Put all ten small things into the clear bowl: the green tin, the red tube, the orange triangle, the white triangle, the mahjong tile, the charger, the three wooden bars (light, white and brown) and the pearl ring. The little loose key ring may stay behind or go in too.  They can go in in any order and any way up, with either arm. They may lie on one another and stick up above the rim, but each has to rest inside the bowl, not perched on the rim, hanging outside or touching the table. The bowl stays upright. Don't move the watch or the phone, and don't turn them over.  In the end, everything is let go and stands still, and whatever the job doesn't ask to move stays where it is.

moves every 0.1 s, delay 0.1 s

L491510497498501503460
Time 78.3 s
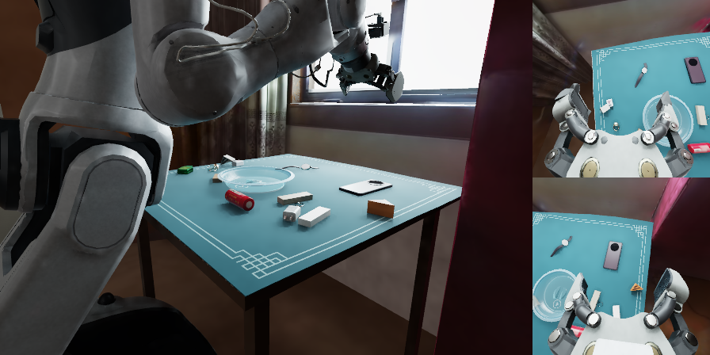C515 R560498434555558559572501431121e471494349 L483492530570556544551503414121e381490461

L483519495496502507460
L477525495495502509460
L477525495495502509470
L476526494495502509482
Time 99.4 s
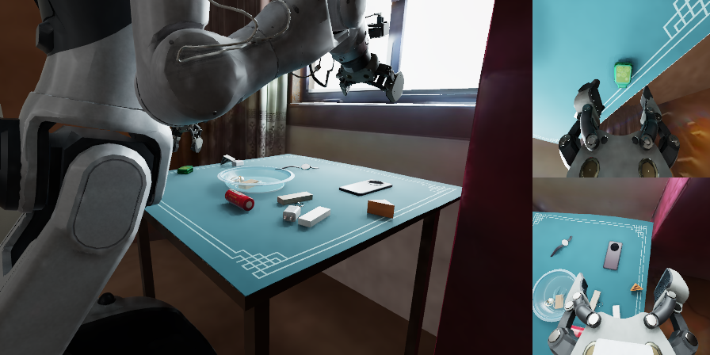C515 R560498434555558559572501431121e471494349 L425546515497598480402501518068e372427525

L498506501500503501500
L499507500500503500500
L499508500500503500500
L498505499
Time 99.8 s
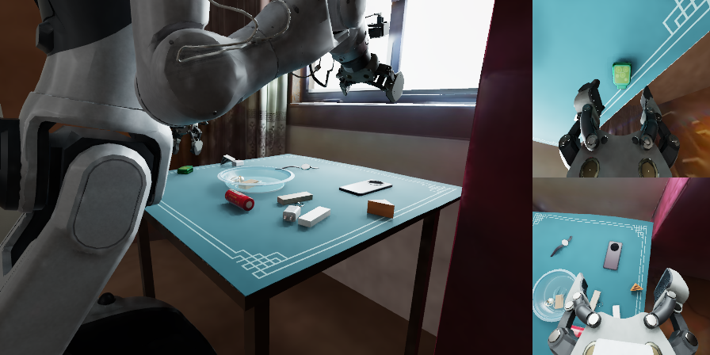C515 R560498434555558559572501431121e471494349 L425548516496598480403501522068e374428525

L498502499
hold
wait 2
L500513498
L501525498500501500500
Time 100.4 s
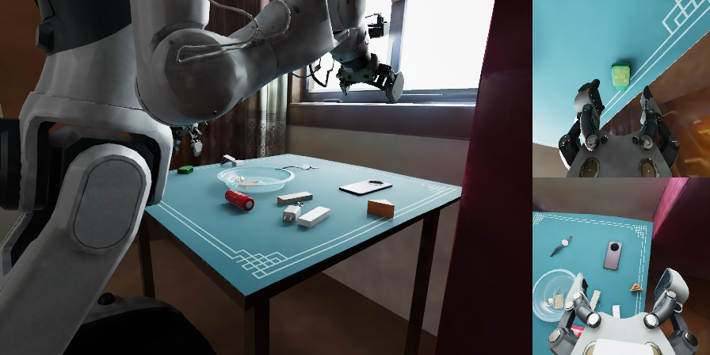C515 R560498434555558559572501431121e471494349 L425550516496598480403501523068e375429525

L500526497
L498523497
L498517497
L499513497
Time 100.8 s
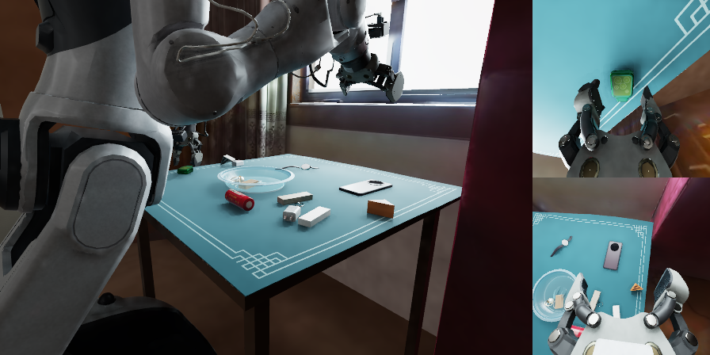C515 R560498434555558559572501431121e471494349 L425559514496598480403501524068e380434526

L500507499500500501460
L500503500500500500460
L500500501500500500460
L500500500500500500460
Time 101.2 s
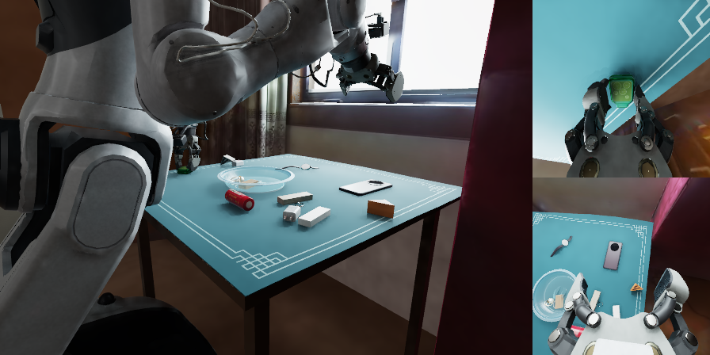C515 R560498434555558559572501431121e471494349 L425561514495598480403500525042e382435525

L500500501500500500460
L500500501500500500460
L501485501
L501470501
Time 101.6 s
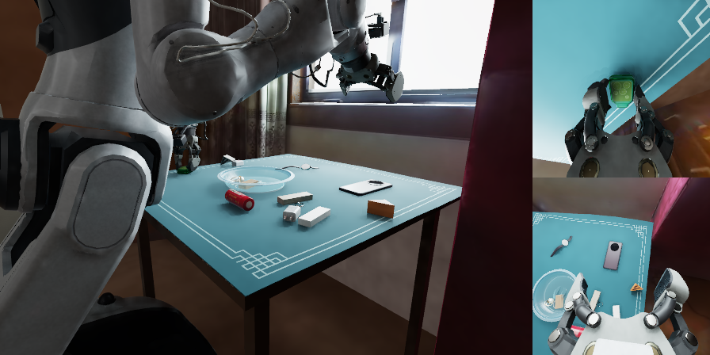C515 R560498434555558559572501431121e471494349 L424561514495598480403500525042e381435525

L514462496500495499490
L525462491500490499490
L521477494500493498490
L510492499
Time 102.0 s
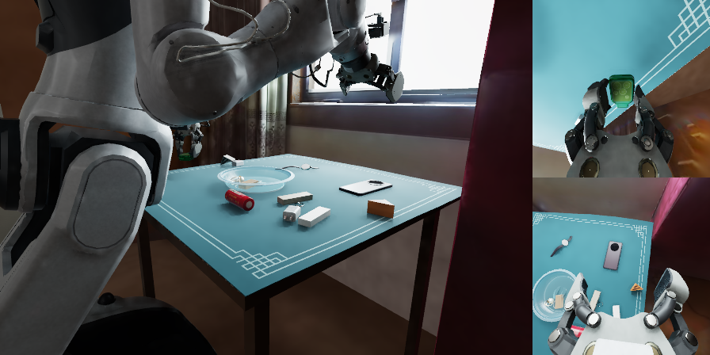C515 R560498434555558559572501431121e471494349 L429548511496598479401500517042e376430526

hold
hold
hold
L512497495501497500490
L523495489500494500490
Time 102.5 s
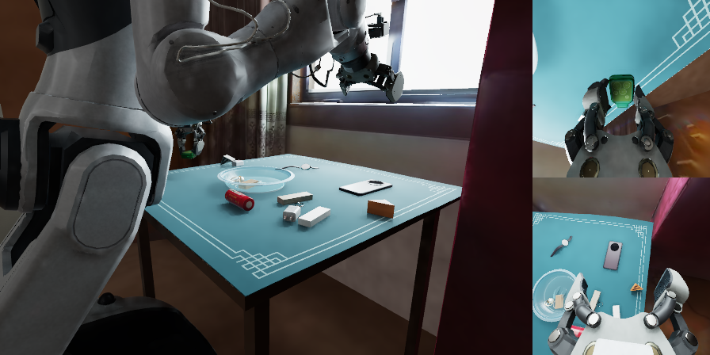C515 R560498434555558559572501431121e471494349 L430547511497598480401500515042e376430526

L532495483499493499490
L531496484500492500490
L531497484500492500490
L532497484500492499490e526502503
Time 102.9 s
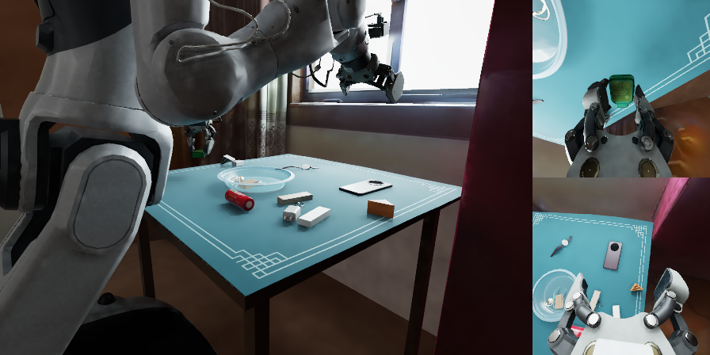C515 R560498434555558559572501431121e471494349 L441545505499598479400500503042e382433526

L531498484500492500490e529500503
L530498487501493500490
L532499487501492499490
L532500485500492500490
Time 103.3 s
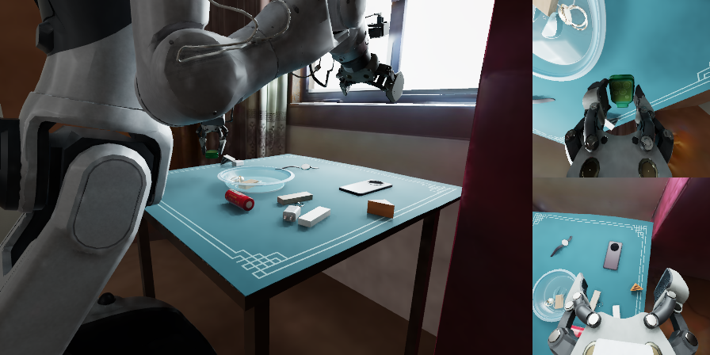C515 R560498434555558559572501431121e471494349 L453544498502598480400500491042e392434526

L532500484500492500490e531502498
L533500485500492499490e531500497
L531500487501492500490
L531500487501492500490
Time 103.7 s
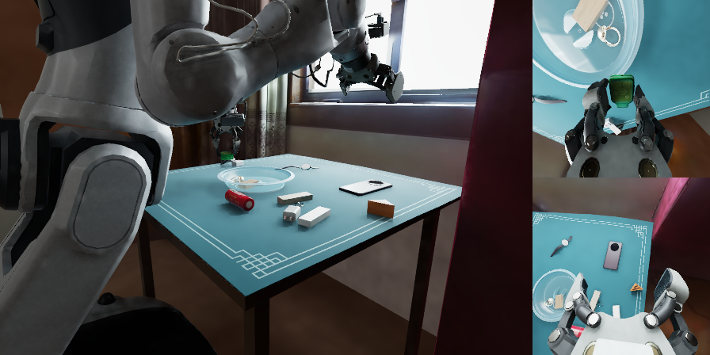C515 R560498434555558559572501431121e471494349 L466544492505598480402500478042e403436525

L532502485500492500490
L531505485500492500490
L528512486500492500490
L525518487500492500490
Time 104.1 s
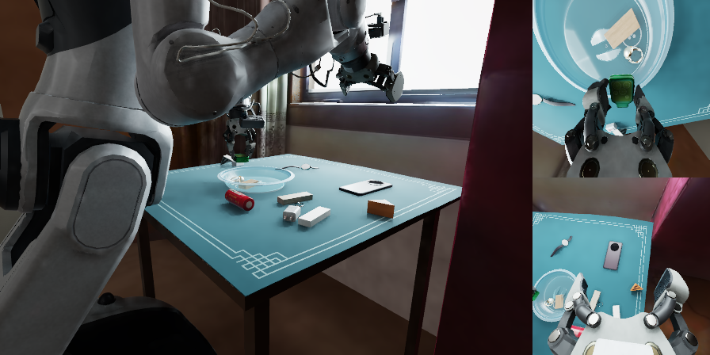C515 R560498434555558559572501431121e471494349 L478546486507598481406500467042e413440522

L514522493500494500490
L506522497500497500490
L501518500
L500514499
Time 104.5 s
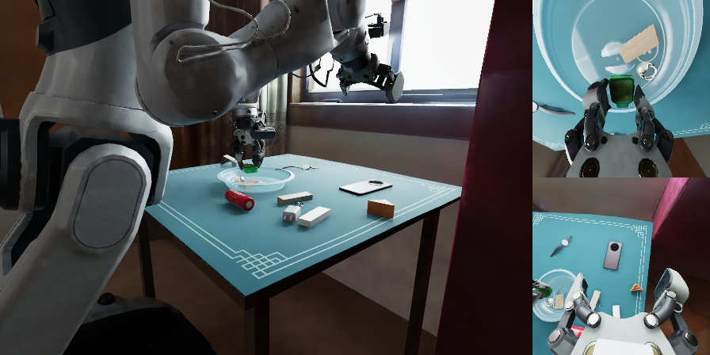C515 R560498434555558559572501431121e471494349 L483554483508598481408500460042e418445518

L500508500500500500514
L500503501500500500514
L500501501500500500513
hold
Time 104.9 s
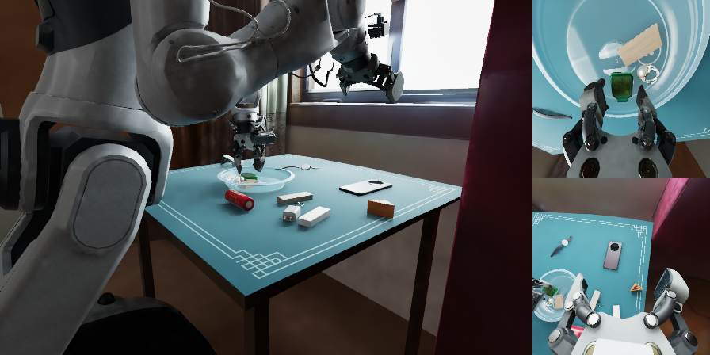C515 R560498434555558559572501431121e471494349 L483556483508598481408500460053e419447517

hold
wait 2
L500488500
L500476500
L499468511500496499500
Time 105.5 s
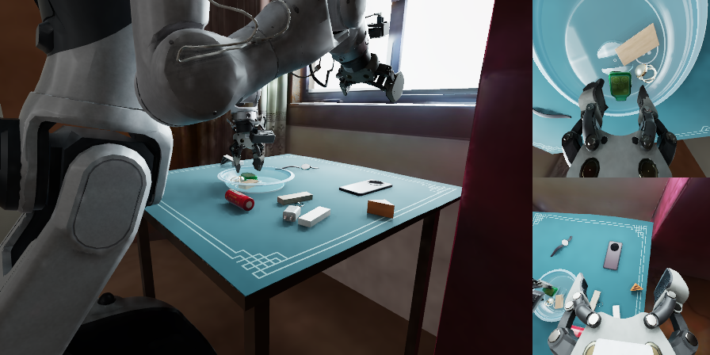C515 R560498434555558559572501431121e471494349 L482554483507598481408499460055e418446518

L495468520500492499500
L496480517501494499500
L501492506
L501498500
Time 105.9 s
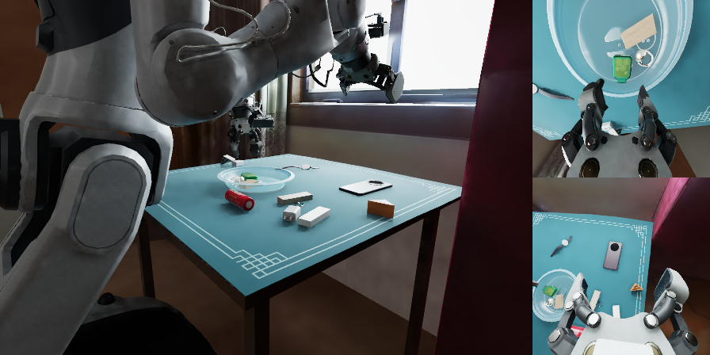C515 R560498434555558559572501431121e471494349 L481545488509598482411500454055e413440522

L501498500
L501498500
L502499501
L502499502
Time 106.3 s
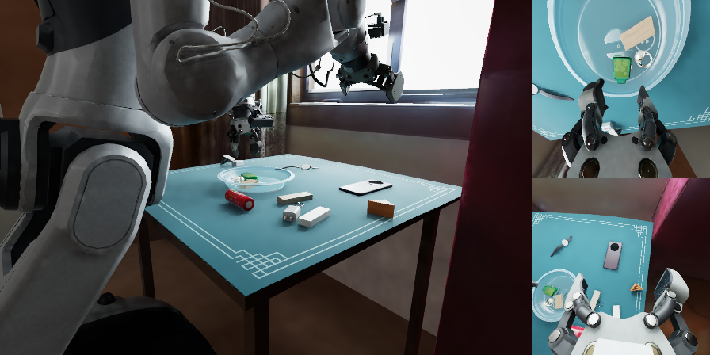C515 R560498434555558559572501431121e471494349 L481545487509598482411500454055e412440522

L502499502
L501498501
L501498500
L501499500
hold
L501499501
L496497513500496500500
L491495525500492500500
L487494533500490500500
L487494532500490499500
L486495532500490499500
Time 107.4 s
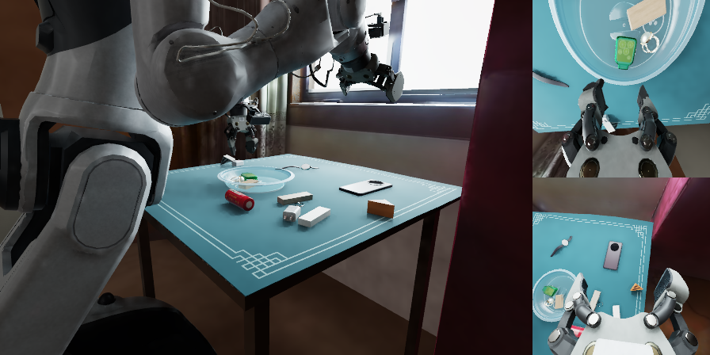C515 R560498434555558559572501431121e471494349 L477543497511598483416500445055e406438524

L486496532500490500500
L486497533500490500500
L486498534500490500500e478500502
L485498534500490500500e478501501
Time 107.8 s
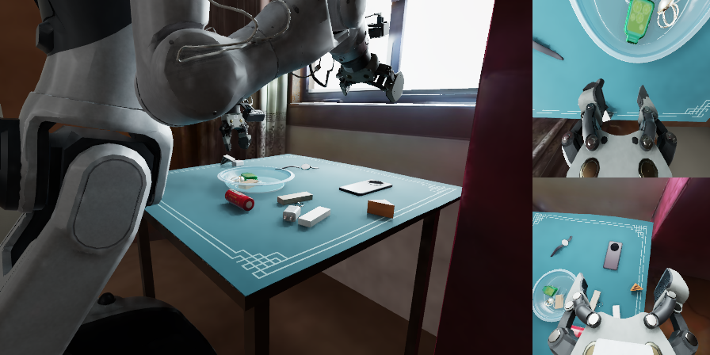C515 R560498434555558559572501431121e471494349 L471542510514598484425500434055e398436526

L485500532500490500500
L484501532500490500500
L484500532500490500500
L484500533500489500500
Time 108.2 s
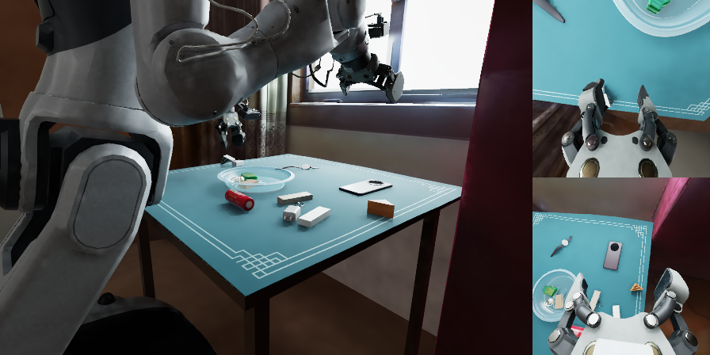C515 R560498434555558559572501431121e471494349 L465542523516598486434500425055e391435526

L485500533500490500500
L484501533500490500500
L485502530500490500500
L489502519500494501500
